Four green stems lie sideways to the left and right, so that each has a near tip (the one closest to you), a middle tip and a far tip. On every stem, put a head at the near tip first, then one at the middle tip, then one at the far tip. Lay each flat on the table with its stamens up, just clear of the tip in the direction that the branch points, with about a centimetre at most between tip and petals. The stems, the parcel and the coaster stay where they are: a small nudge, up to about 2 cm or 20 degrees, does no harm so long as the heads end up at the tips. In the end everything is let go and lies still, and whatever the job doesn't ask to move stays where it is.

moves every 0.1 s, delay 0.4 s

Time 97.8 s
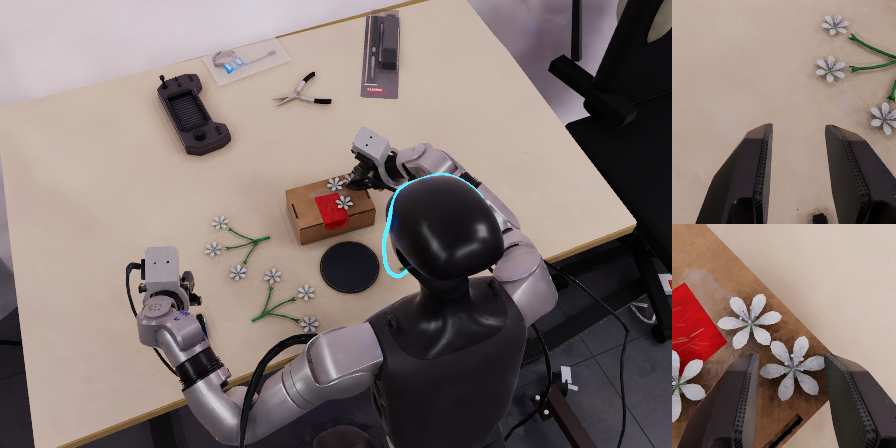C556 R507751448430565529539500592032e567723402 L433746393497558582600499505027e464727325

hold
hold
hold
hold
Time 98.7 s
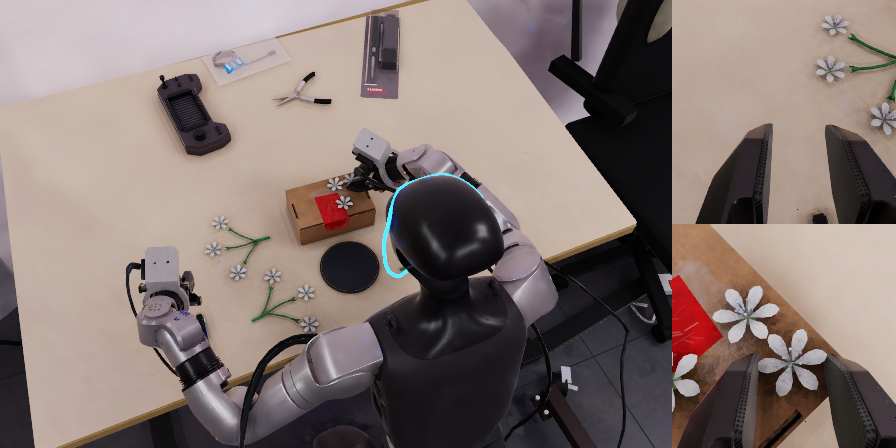C556 R507752448430566529540501592029e567724402 L433746393497558582600499505027e464727325

R512483498500501500492
R534484494500503501490
R550488491500504502490
R562500490501504502490
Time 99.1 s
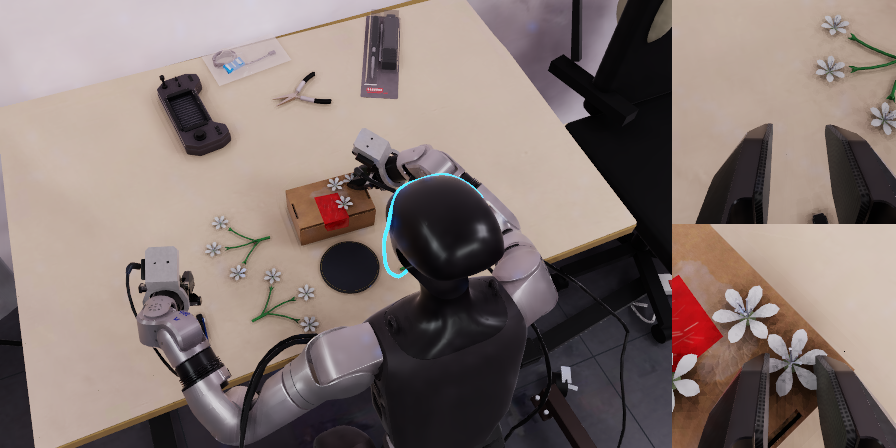C556 R508752448431566529540501592022e568724401 L433746393497558582600499505027e464727325

R560504490502503503490
R548508493503502503490
R537507497504501504490
R521506500503500504490
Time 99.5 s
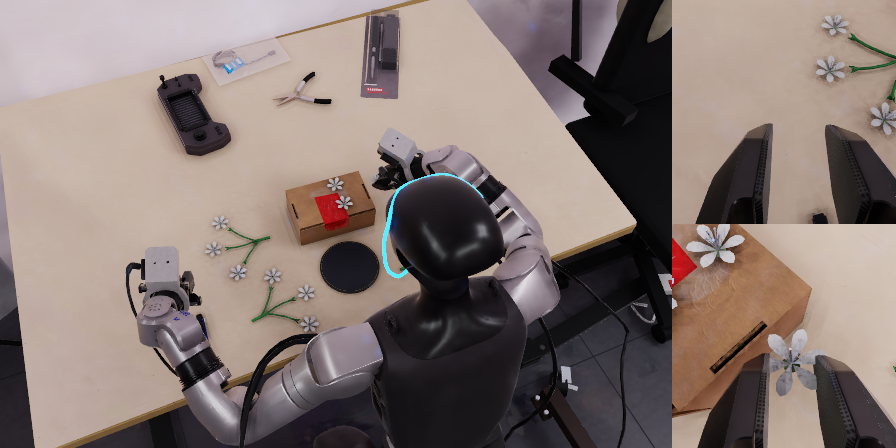C556 R523752447434568532545501589022e578725399 L433746393497558582600499505027e464727325

R515505503503500502490
R508502504
R507500503
R505498503
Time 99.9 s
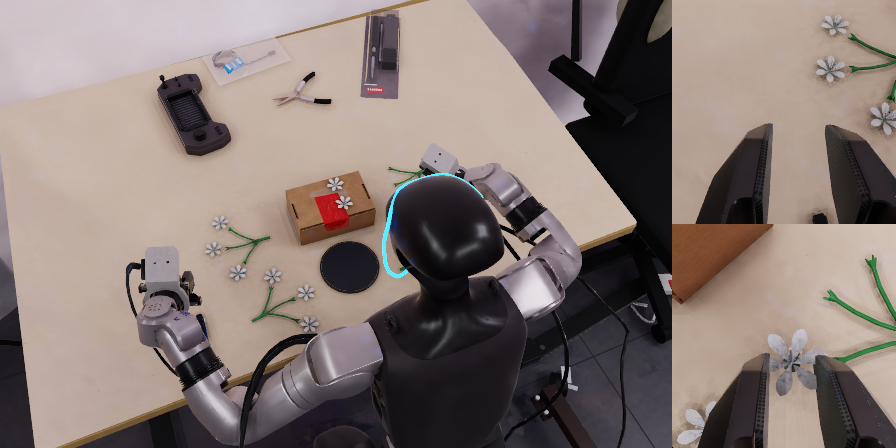C556 R539758443434567534548502588022e591728390 L433746393497558582600499505027e464727325

R505498503
R505498503
R504498502
R503499502
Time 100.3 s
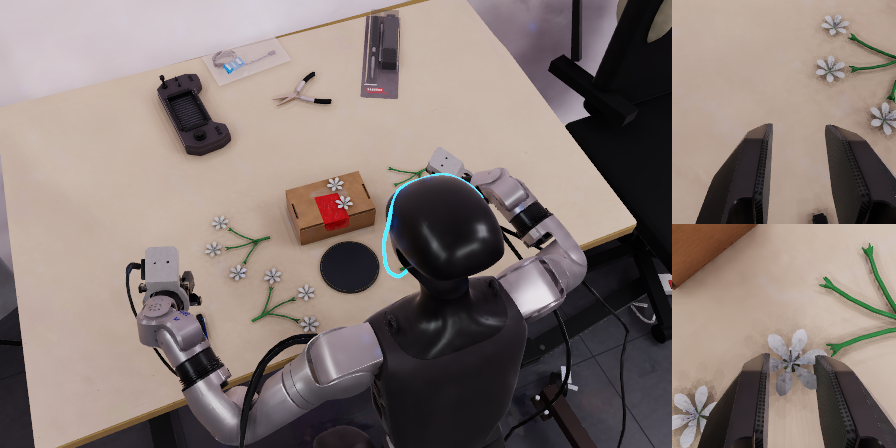C556 R541759443433565535547502588022e592728388 L433746393497558582600499505027e464727325

hold
hold
hold
hold
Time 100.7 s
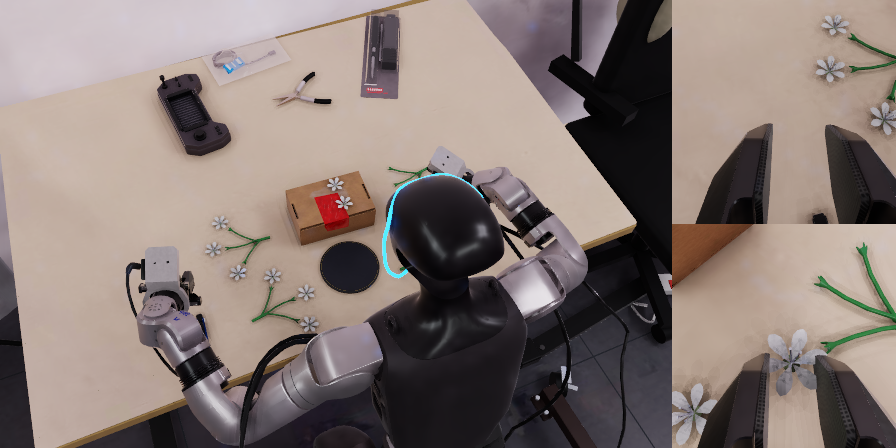C556 R542759444433565535548501588022e593728388 L433746393497558582600499505027e464727325

hold
R497507502
R494514504
R493519503
R493518501
R495513500
R496510499
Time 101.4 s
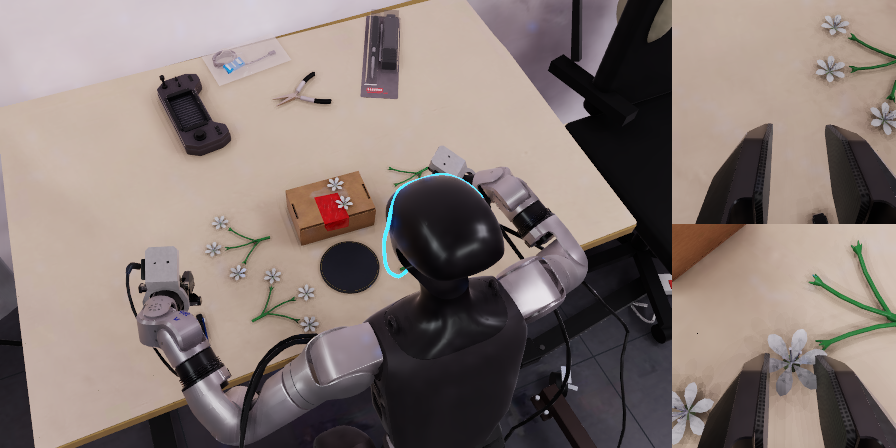C556 R542760444434565536548501587022e592728388 L433746393497558582600499505027e464727325

R496505499
R496503499
R497502498
R496502498
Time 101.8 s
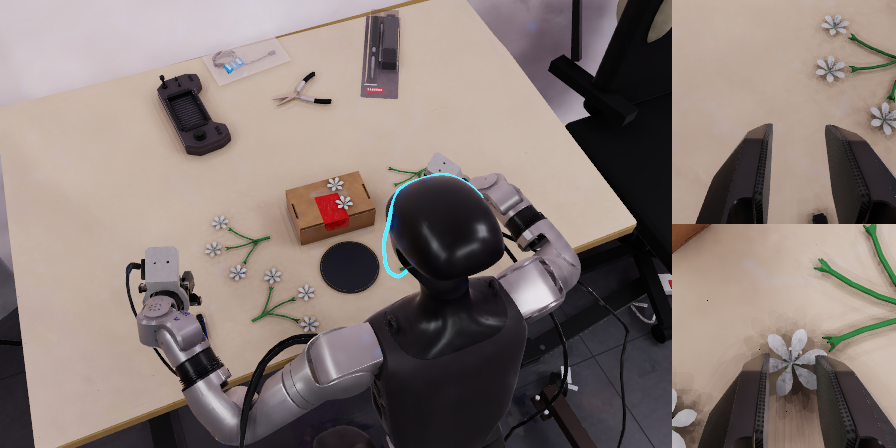C556 R541765445434566536548501588022e590730388 L433746393497558582600499505027e464727325

R496501498
R496501498
R497501499
R498500499
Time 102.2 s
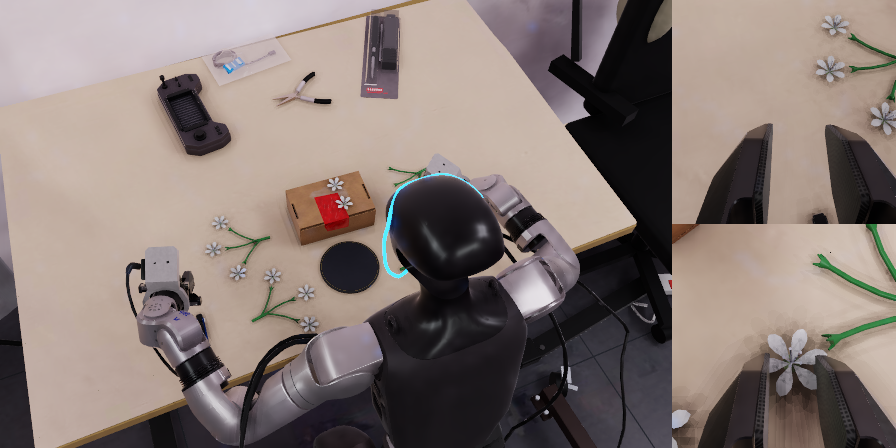C556 R541766445434566536548501587022e590730388 L433746393497558582600499505027e464727325

hold
hold
hold
R499500500500500500514
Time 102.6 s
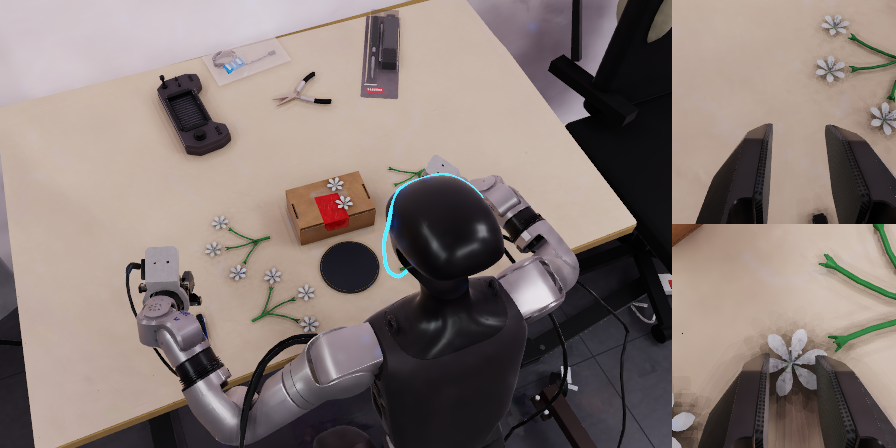C556 R541766445433566535548501588022e590731388 L433746393497558582600499505027e464727325

R499500500500500501506
R498490500
R498479500500499500500
R490461496499497497500
R482449494498495496500
